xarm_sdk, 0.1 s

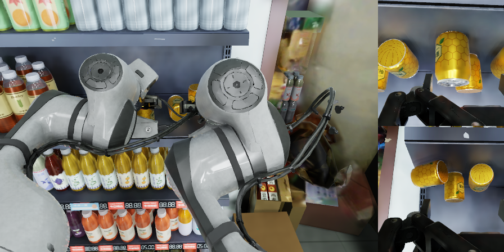R 436 55 148, 79 17 -59, -21 98 -1, 88. L 485 277 101, 74 19 -65, -24 97 0, 89. Camera -108 2 474, 81 16 -57, 19 -98 0
right.set_servo_cartesian([436.3, 54.5, 148.0, -179.4, 54.2, -167.2])
right.set_gripper_position(845)
left.set_servo_cartesian([485.1, 276.9, 101.4, -179.9, 49.8, -165.8])
left.set_gripper_position(849)

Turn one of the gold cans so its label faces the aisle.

right.set_servo_cartesian([436.2, 54.5, 148.1, -179.4, 54.1, -167.2])
left.set_servo_cartesian([505.1, 274.1, 103.1, -180.0, 50.3, -164.4])
